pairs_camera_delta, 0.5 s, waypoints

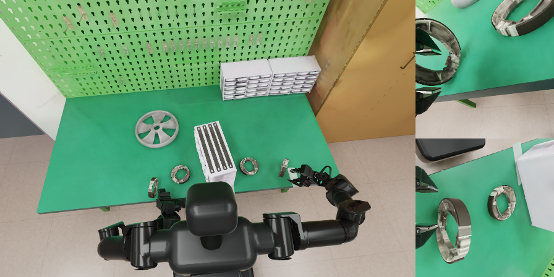R 478 215 1373, -58 2 81, 40 -86 31, 45. L -273 319 1340, -44 -4 90, -12 99 -2, 45. Camera 1371, -2 -52 -85

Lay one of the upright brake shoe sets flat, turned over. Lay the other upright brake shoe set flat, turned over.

R: position x=+1 y=+5 z=+9 rotation rx=+1.5 ry=-2.5 rz=+1.3 grip=+1 | L: position x=+1 y=+8 z=+10 rotation rx=+0.3 ry=-3.1 rz=+0.4 grip=+1
